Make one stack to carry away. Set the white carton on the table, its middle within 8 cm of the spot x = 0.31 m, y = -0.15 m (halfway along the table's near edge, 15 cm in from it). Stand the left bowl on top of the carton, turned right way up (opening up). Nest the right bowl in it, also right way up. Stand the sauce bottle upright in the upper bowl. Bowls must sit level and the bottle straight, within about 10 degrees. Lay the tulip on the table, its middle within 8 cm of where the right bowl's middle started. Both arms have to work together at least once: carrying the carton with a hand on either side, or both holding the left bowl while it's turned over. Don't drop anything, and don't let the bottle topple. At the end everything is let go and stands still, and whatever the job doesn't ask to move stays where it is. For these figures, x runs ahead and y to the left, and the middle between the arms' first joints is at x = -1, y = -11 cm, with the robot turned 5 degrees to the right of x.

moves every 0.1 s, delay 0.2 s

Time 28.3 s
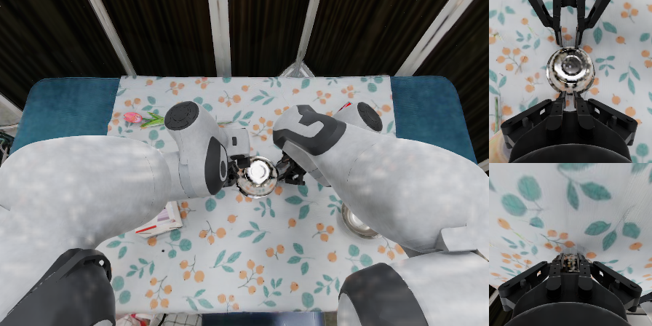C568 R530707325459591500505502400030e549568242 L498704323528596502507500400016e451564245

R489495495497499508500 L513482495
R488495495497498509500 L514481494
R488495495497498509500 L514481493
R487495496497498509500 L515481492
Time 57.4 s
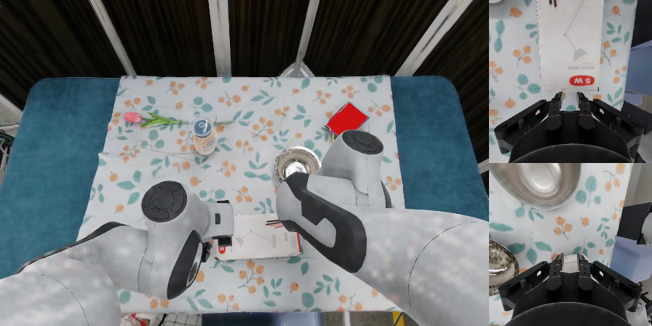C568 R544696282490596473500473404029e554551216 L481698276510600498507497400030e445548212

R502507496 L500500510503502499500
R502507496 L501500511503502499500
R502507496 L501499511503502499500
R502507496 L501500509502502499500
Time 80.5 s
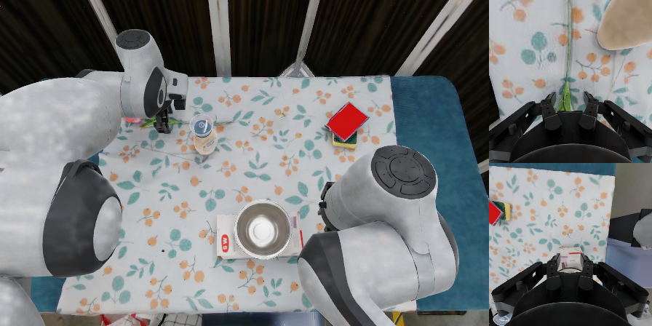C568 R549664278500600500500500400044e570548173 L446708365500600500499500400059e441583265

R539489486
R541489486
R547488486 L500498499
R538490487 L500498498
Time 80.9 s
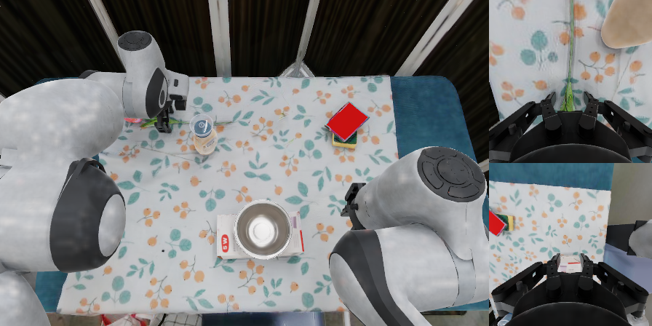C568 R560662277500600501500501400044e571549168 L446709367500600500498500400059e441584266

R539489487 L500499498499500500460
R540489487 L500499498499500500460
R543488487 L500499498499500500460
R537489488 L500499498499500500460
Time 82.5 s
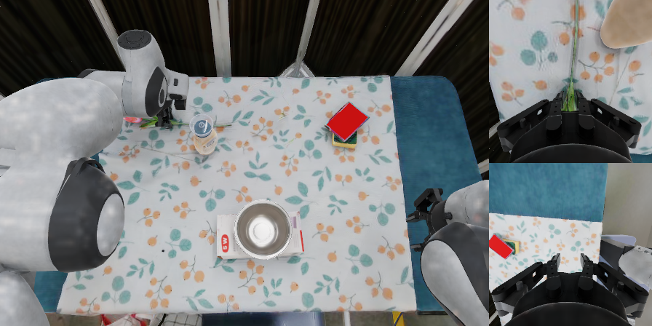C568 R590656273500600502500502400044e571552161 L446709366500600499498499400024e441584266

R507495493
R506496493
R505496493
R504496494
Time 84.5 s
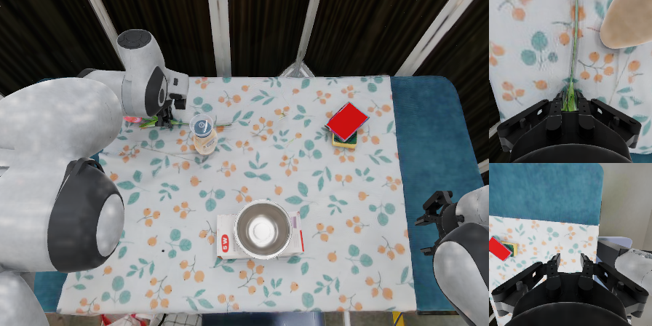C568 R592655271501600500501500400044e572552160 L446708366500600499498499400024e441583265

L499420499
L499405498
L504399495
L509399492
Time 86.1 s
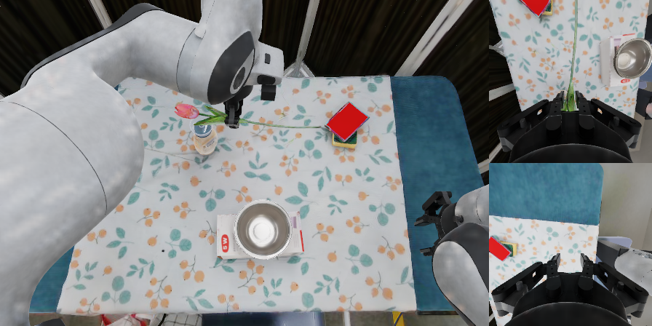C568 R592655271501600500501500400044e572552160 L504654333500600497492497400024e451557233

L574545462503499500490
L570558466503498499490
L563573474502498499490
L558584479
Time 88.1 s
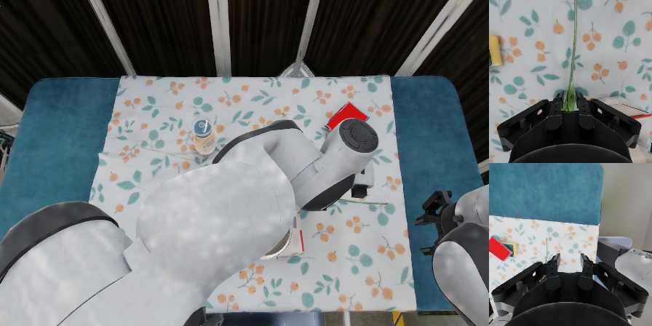C568 R592655271501600500501500400044e572552160 L551699306499600499491499400024e474572242

L500498501
L499497500
L498497499
L498498499
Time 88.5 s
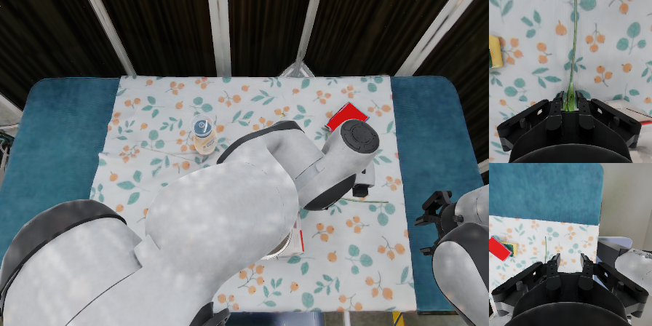C568 R592655271501600500501500400044e572552160 L551699307500600500492500400024e475573243

L498498498
L498498498
L498498498
L498498498
L498498498
L497505498
L497510498
L497514498
L498517498
L499518499
L500518499
L500518500
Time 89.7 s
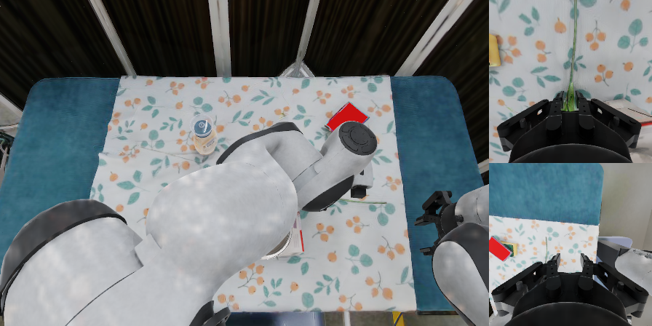C568 R592655271501600500501500400044e572552160 L550702306499600500491500400024e475574243

L501518500
L501516500
L501513500
L501510500
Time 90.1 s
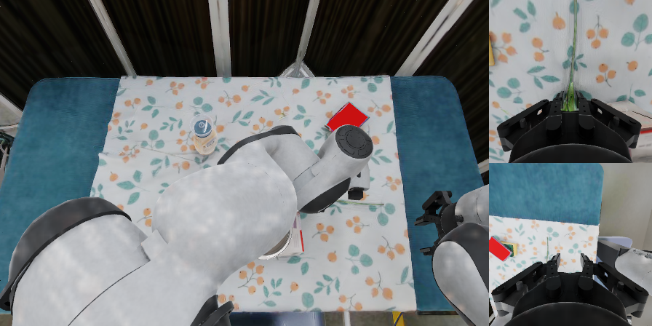C568 R592655271501600500501500400044e572552160 L550705306499600500491500400024e475575244

L501508500
L502507500
L501506500
L501505500
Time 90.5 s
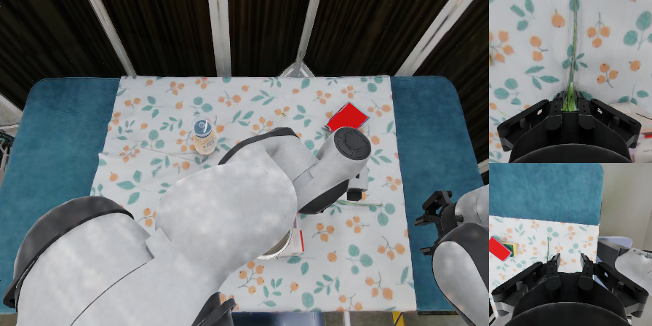C568 R592655271501600500501500400044e572552160 L550706306500600500491500400024e476576245

L501502501
hold
hold
L501499501
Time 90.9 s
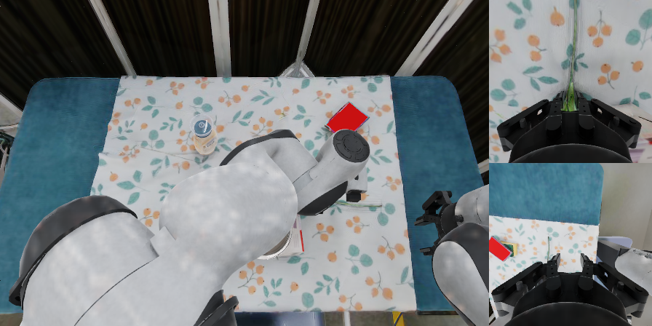C568 R592655271501600500501500400044e572552160 L550708306500600500491500400024e476576245

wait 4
L501499501500500500528
L500499500500500500528
L500500500500500500528
L500500499500500500519
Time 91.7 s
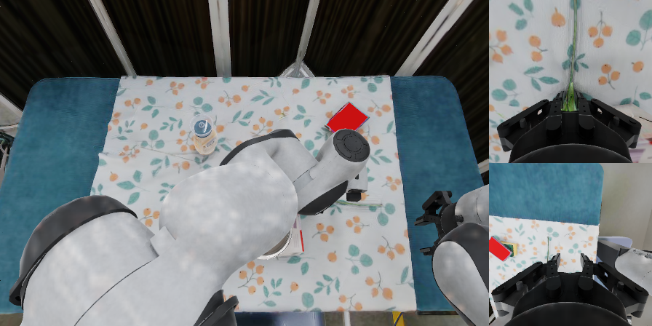C568 R592655271501600500501500400044e572552160 L551707306500600500491500400032e476576245

L500500499500500500511
hold
hold
hold
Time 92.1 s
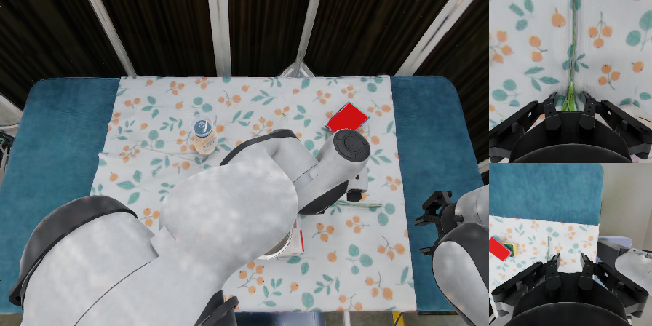C568 R592655271501600500501500400044e572552160 L551707306500600500491500400052e476576245

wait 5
L499493500
L499486501
L499466502
L499446504
L483429509499500497500
L468420513498500493500
L445425518497500487508
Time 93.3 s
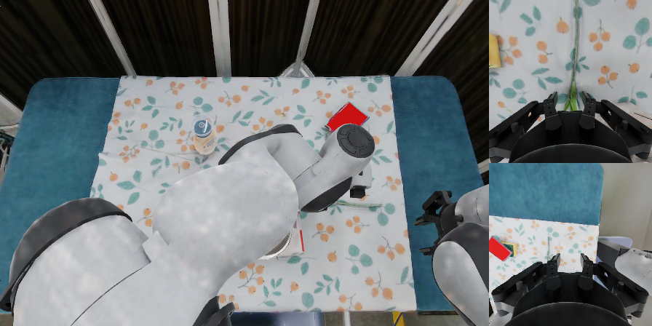C568 R592655271501600500501500400044e572552160 L552698309501600502492502400052e473572243

L426435519496500484508
L414445518496501481513
L413451517497501480508
L415455516499501478514
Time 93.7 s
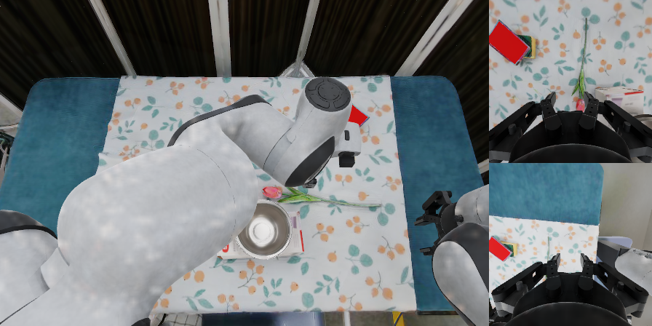C568 R592655271501600500501500400044e572552160 L533676321517599500495501400065e459561237

L419458515500501477509
L419463513500501475514
L419467512500501474508
L419473512500502473505
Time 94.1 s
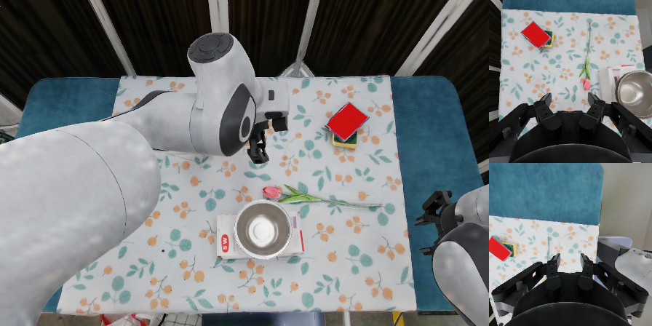C568 R592655271501600500501500400044e572552160 L510665330536593500498501400080e447555232

L418477513500502472500
L419485515500501470500
L421491518501501468500
L435513521502501468500
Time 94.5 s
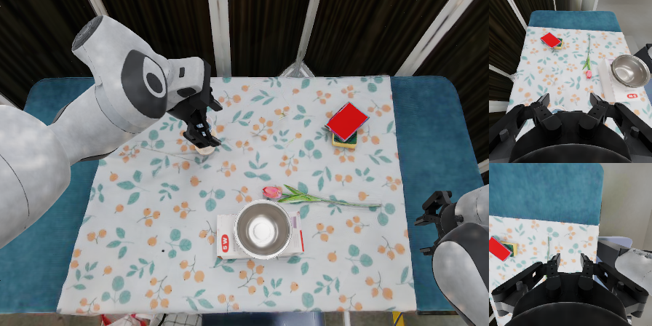C568 R592655271501600500501500400044e572552160 L482659336558581500501499400085e437554231

L448535525502501468500
L474554523502502473500
L494563521502502478500
L510556518503502484500
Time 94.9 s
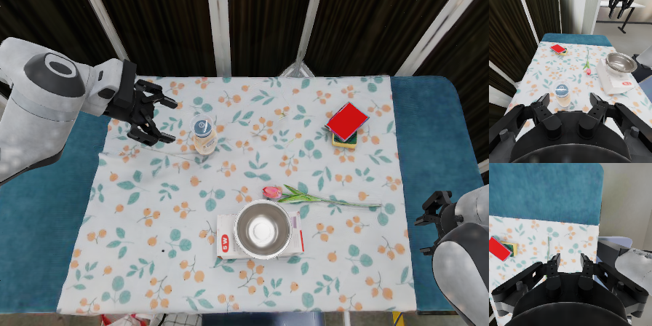C568 R592655271501600500501500400044e572552160 L460666339578563501503497400085e428559240

L516543516504502487500
L515524515505502490500
L511511514505501492500
L508500513505501494500
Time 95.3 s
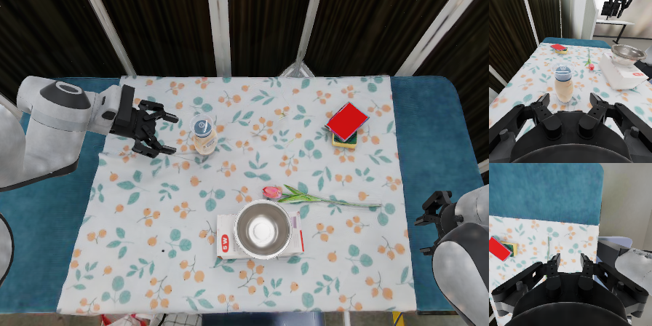C568 R592655271501600500501500400044e572552160 L461685340584555499502495400085e423569252

L507494511505501494500
L507492510505500495500
L507492508505500495500
L507492507504500495500
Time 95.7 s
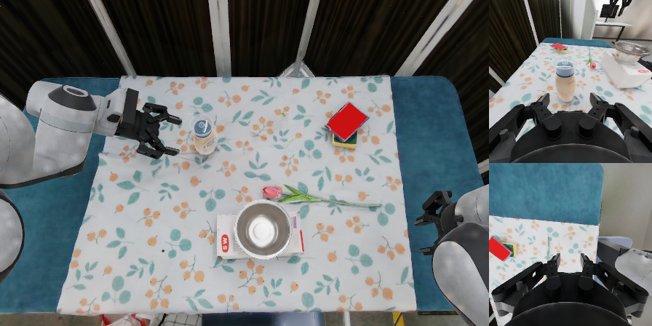C568 R592655271501600500501500400044e572552160 L462687342584554499502496400085e422572255

L506493507504501495500
L505494506504501495500
L503496504502501496500
L501498502
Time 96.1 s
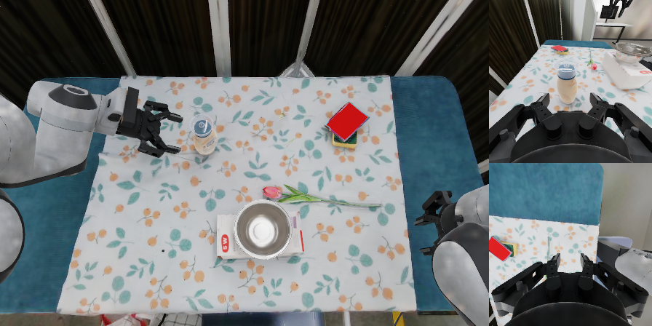C568 R592655271501600500501500400044e572552160 L463685343585552500501499400085e422572255

hold
hold
hold
hold
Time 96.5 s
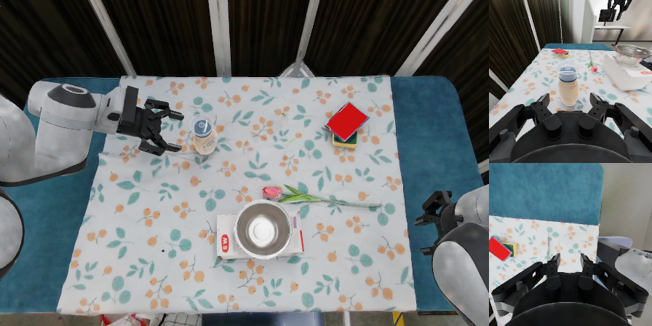C568 R592655271501600500501500400044e572552160 L463685344587550500501500400085e421573256

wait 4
L510506501
L520512502500499500500
L527517503
L528521503
L525521503
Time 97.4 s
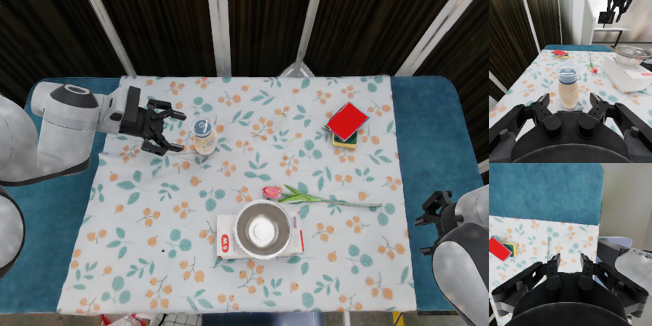C568 R592655271501600500501500400044e572552160 L468686344588548500501499400085e422574257

L516516503501499503500
L512513504501499503500
L509511504502498503500
L508511505502498503500
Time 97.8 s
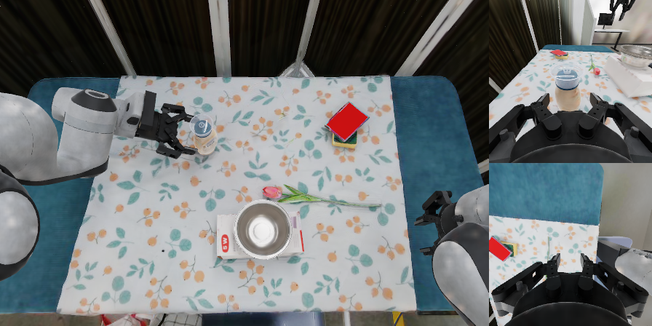C568 R592655271501600500501500400044e572552160 L474690344588547499500498400085e423576258

L508511504502499503500
L509512503501499503500
L509512503501499503500
L509511503501499503500
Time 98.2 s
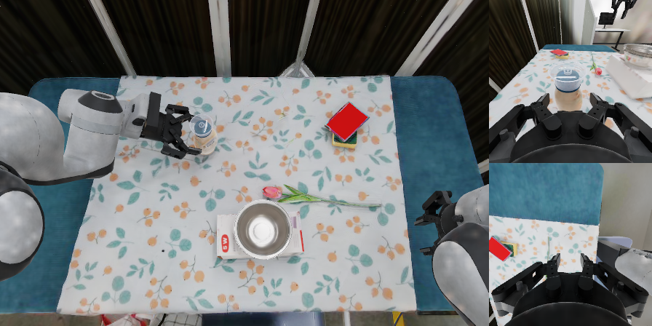C568 R592655271501600500501500400044e572552160 L477691344588548500501499400085e424576259

L507510504501499503500
L504508504502499503500
L502507504502499503500
L500506504502499503500
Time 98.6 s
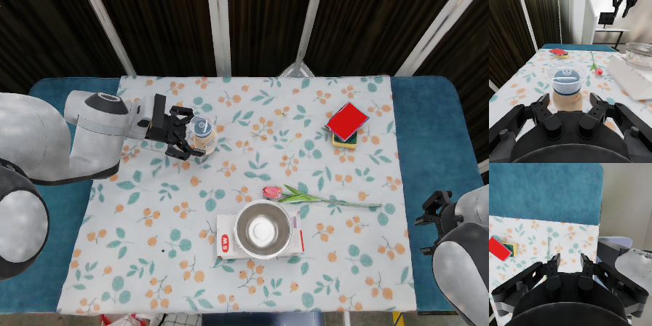C568 R592655271501600500501500400044e572552160 L479692344588548500500499400085e425577260

L500506504501499502500
L500506504501499502500
L500505503
L501504502501499502460
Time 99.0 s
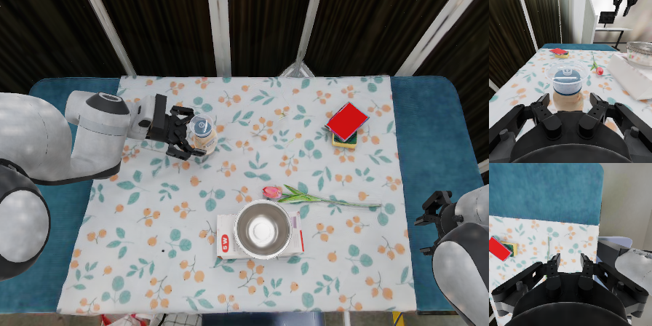C568 R592655271501600500501500400044e572552160 L479693344588548500501499400085e425577260

L501502501500499501460
L500501500500500501460
L499500499500500500460
L498500499500500500460
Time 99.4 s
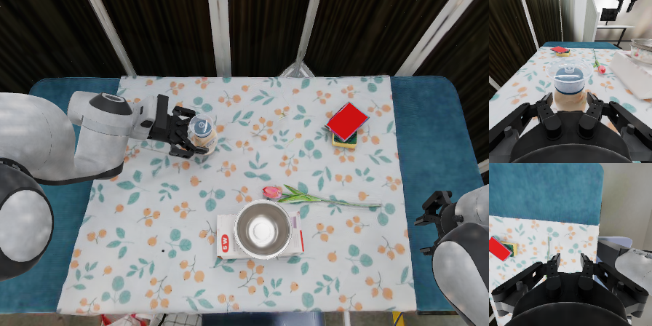C568 R592655271501600500501500400044e572552160 L479694345587550501502500400063e426577260

L498500499500500500460
L498500499500500500460
L498500499500500500460
L498500499
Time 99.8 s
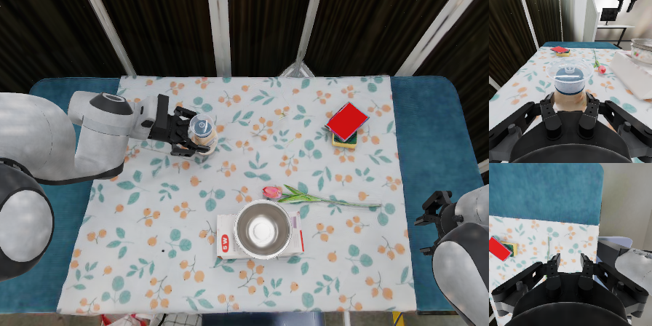C568 R592655271501600500501500400044e572552160 L479694345587550501502500400061e426577260

L498500499
L498500499
L498500499
L498500499
L499500499
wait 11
L499492498
L499484498
L503463493
L508441487
L524426464499502500490
L537419443498503500490
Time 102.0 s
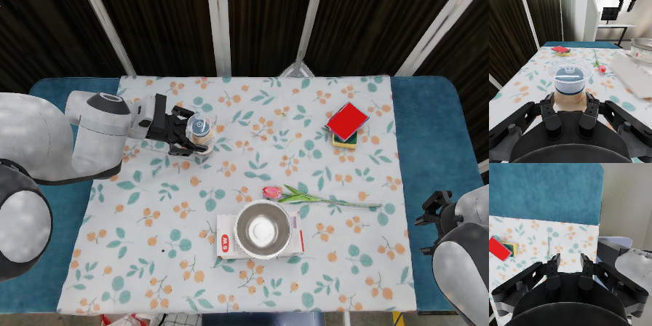C568 R592655271501600500501500400044e572552160 L478689345587550502502501400061e427572255

L548421425498503500490
L553426414498502500490
L553431409498502500490
L551434407498502501490
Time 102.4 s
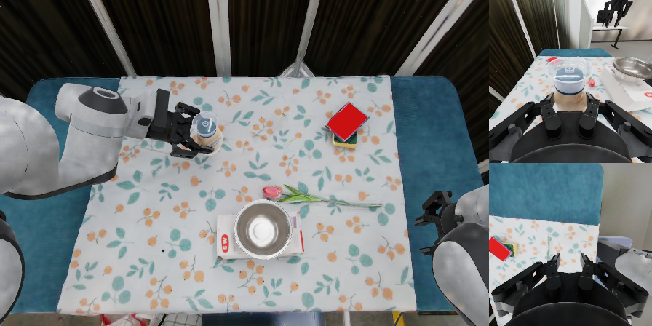C568 R592655271501600500501500400044e572552160 L488672331587549499498502400061e431561242

L549441407
L549447407498501502490
L546464412
L543478417498501502490
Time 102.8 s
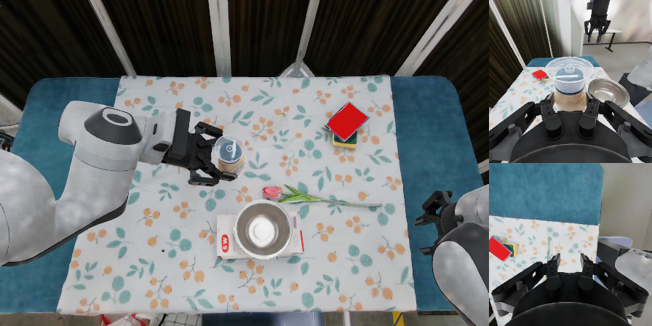C568 R592655271501600500501500400044e572552160 L503657307587549496495502400061e438550220

L534495432
L526506446
L518509465499499502490
L513508478
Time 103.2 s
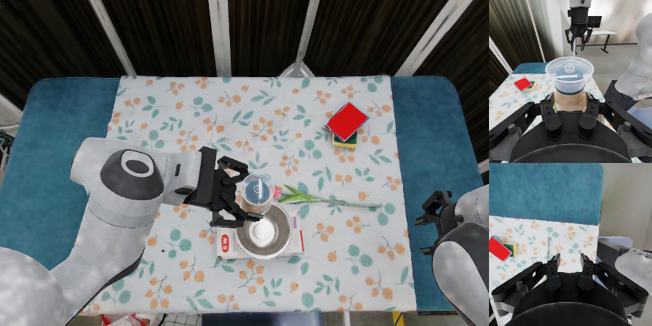C568 R592655271501600500501500400044e572552160 L514654285587549493492500400061e442547202

L509502489
L507498496
L506495499
L507494499
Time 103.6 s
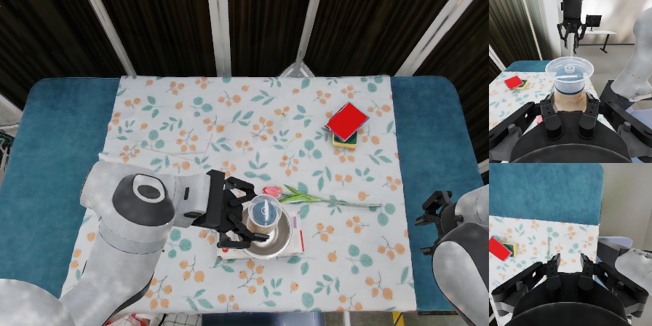C568 R592655271501600500501500400044e572552160 L516658280587549493492499400061e443547198

L507493499
L507493499
L506494499
L504495499
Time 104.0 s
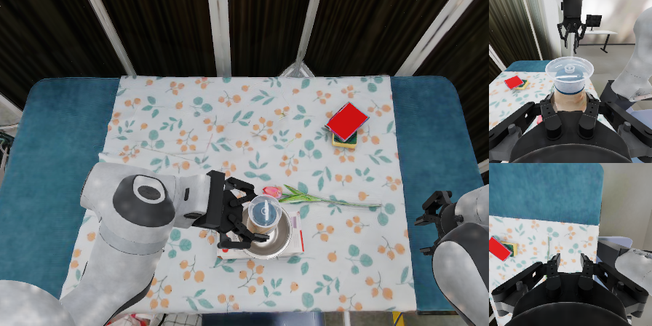C568 R592655271501600500501500400044e572552160 L516657280587549493493499400061e443547198

L502497500
hold
hold
hold
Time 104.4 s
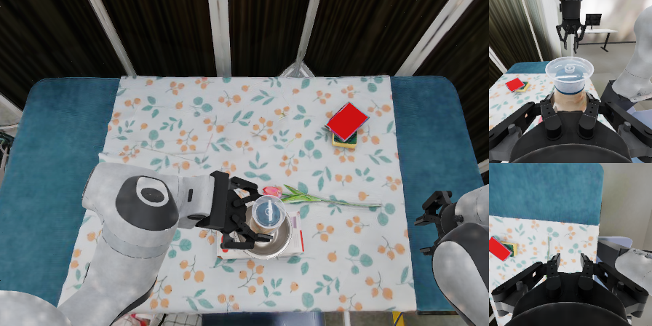C568 R592655271501600500501500400044e572552160 L517656280587550494492501400061e443547196

hold
hold
hold
hold
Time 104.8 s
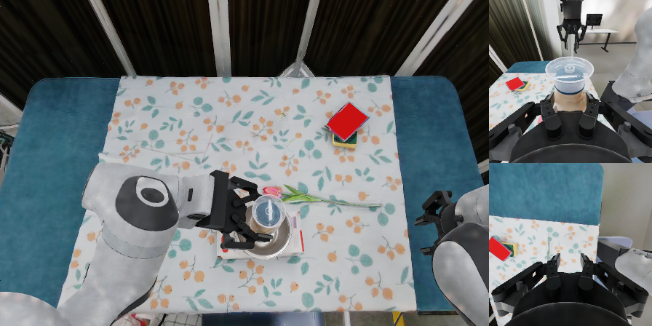C568 R592655271501600500501500400044e572552160 L517656280587550494493500400061e444547196

L501512498
L502522497
L503528497
L504525498
L503524500
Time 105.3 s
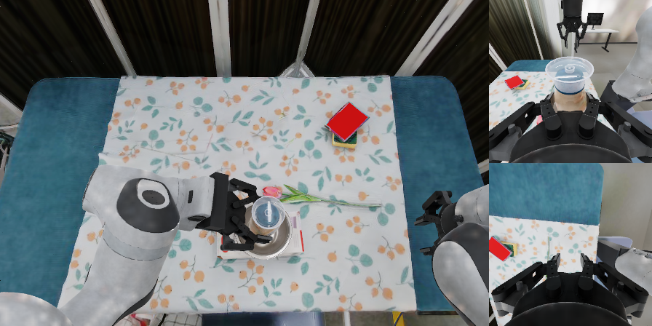C568 R592655271501600500501500400044e572552160 L517659279586551494494499400061e444547197

L503521503
L503519503
L503518504502502498490
L504516504502502498490
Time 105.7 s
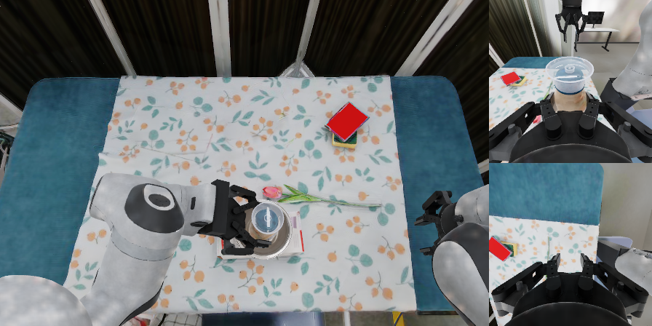C568 R592655271501600500501500400044e572552160 L517665278586551494494498400061e444547202

L504515504502501498490
L505514505
L505514505
L505511505502502499490
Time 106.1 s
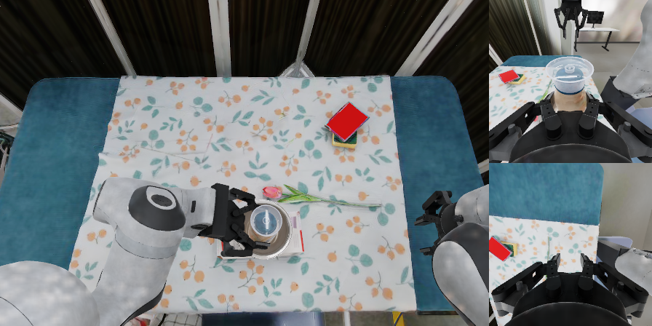C568 R592655271501600500501500400044e572552160 L517668278586551494495498400061e444547205

L505508505502502499490
L505505506502502498490
L505505506502502498490
L505505506502502498490
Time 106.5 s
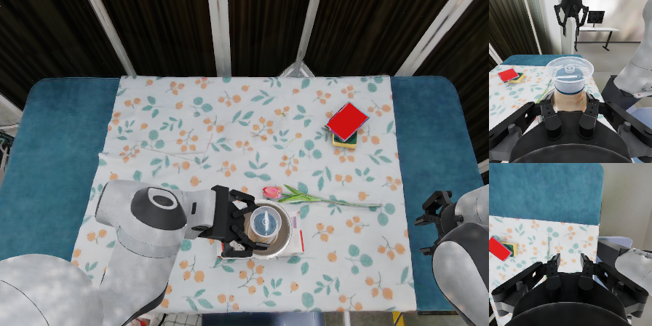C568 R592655271501600500501500400044e572552160 L517670277586551494494498400061e444547207

L505505506
L504505505
L503505504
L501505502
L500504500
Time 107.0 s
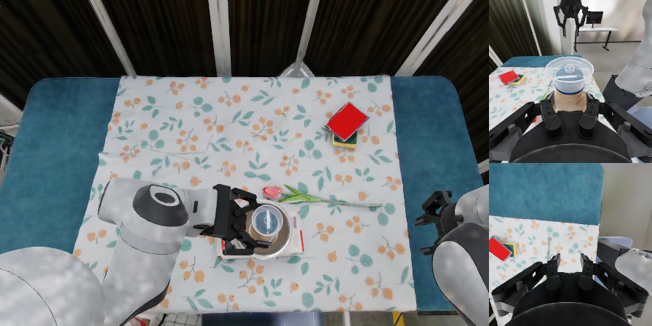C568 R592655271501600500501500400044e572552160 L518670279587550494493500400061e444548209

L498504499
L498504498
L497504497
L497504497
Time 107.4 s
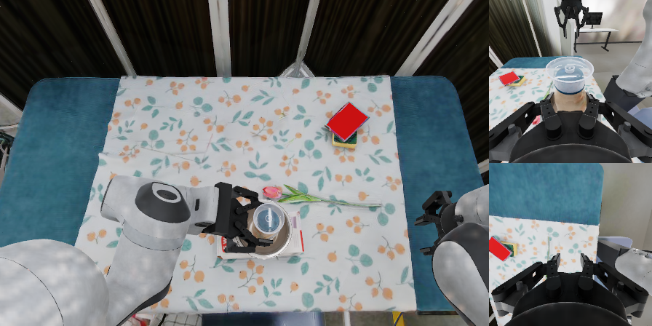C568 R592655271501600500501500400044e572552160 L519670279587549494493501400061e444548211

L497504497
L497504497
L497504497
L497504497
L497504497499500501524
L497504497499500501524
L497504497499500501524
L497503498500500501517
L497501499500500501509
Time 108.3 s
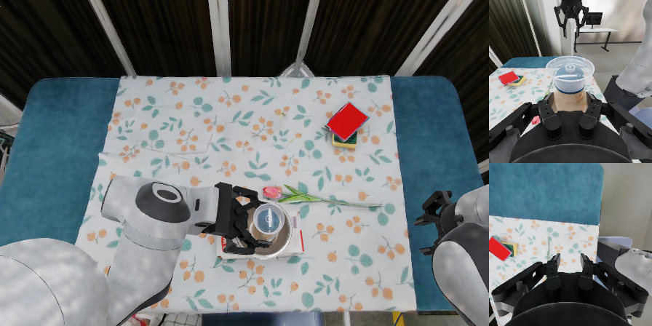C568 R592655271501600500501500400044e572552160 L519671279587549493493500400076e444548211

L497498500
L498497500
L498497500
L498497500
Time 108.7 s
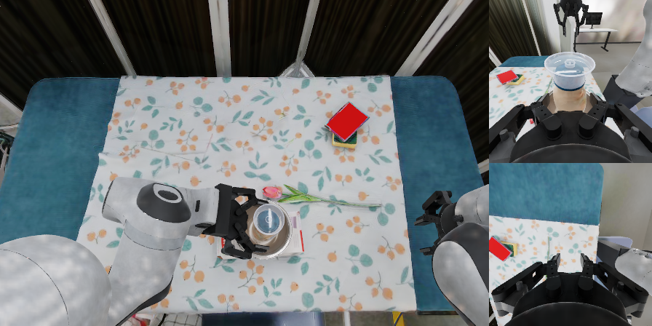C568 R592655271501600500501500400044e572552160 L518671279587549494493500400085e444548212

L498497500
L498497499
L498497499
L495496499
L491495499
L481490498
L473486498
L462478496
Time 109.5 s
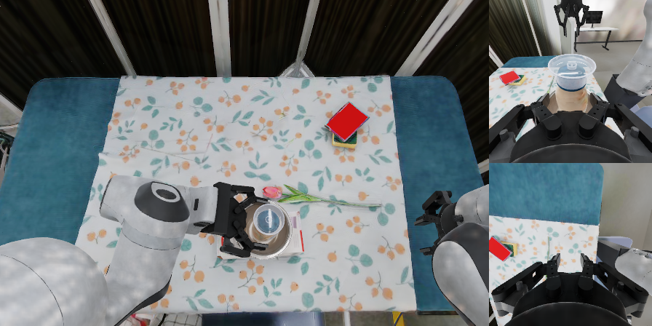C568 R592655271501600500501500400044e572552160 L517670280586550494493501400085e443548210

L454472494
L445465493
L440461493
L445463492
